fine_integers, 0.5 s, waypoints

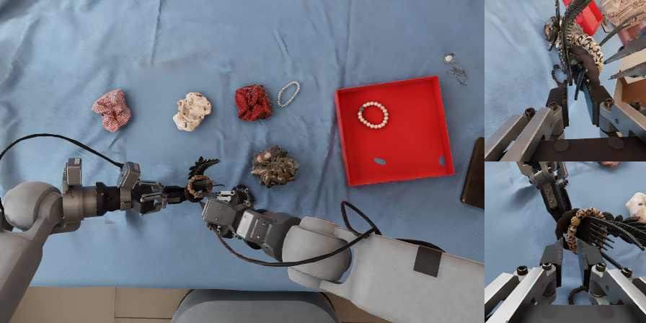R 417 109 136, 23 64 -74, 94 -34 0, 18. L 427 149 104, 5 -90 -44, -47 -41 78, 16. Camera 459 -1 855, 5 4 -100, 1 -100 -4
41727,10913,13637,-21218,-14857,-8230,1830,42720,14933,10383,19927,-4631,3531,1598

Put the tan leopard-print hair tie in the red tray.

42269,12083,11986,-21262,-14791,-8230,0,42711,14925,10378,19939,-4636,3527,0
